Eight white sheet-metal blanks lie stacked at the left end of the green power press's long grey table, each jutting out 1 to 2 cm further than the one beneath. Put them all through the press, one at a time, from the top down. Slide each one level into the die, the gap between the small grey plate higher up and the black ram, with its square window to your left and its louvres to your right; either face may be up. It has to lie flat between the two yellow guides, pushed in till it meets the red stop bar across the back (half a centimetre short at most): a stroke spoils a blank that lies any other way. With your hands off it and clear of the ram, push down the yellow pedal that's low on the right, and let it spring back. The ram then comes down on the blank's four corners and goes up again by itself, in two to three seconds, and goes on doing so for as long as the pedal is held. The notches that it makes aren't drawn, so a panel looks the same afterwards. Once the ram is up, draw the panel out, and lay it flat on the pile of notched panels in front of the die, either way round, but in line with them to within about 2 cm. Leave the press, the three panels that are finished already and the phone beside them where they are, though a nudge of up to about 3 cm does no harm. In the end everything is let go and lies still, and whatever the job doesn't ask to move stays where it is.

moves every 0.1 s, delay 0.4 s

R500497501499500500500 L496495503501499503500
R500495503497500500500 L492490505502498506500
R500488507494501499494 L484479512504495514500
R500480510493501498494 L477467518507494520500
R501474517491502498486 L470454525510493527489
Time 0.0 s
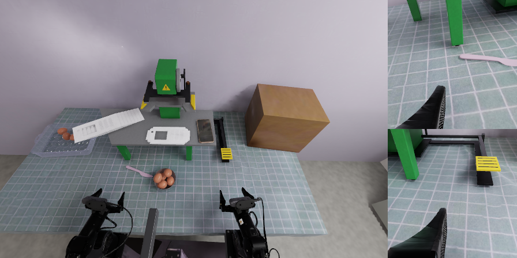C551 R549691316489531595599500512100 L412700315507538592599505490100

R501473521489502498488 L466448529510493532489
R502476526487502497483 L465447532509494534487
R502479530486502497488 L466449533508495535492
R502484535486502497483 L468454534506498535489
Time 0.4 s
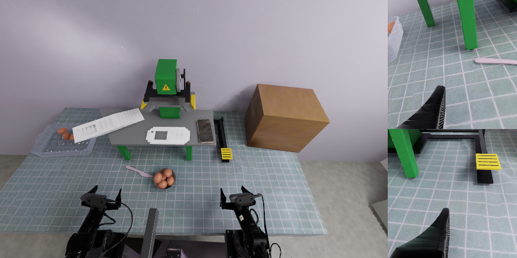C551 R549688318489538592599501511092 L406695318497536593598520496097

R503488538486502497488 L469458535504499534492
R504493542486502498483 L469465535502501533488
R504498544485502498488 L470469535501502532492
R506504547485502498483 L470476534500504531489
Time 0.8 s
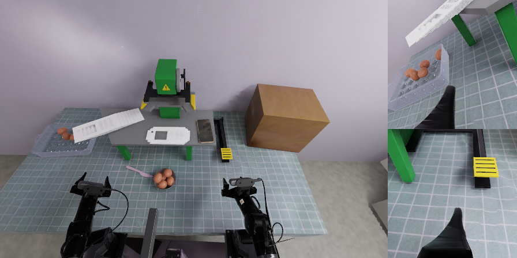C551 R549680325492549587600500509073 L394682326480526594586551505082

R506508548485502498488 L470481533500505530492
R508515549486503497483 L468487530500506527488
R508521550486503497488 L467492528499507526492
R510527550486503498483 L466498524499508524489
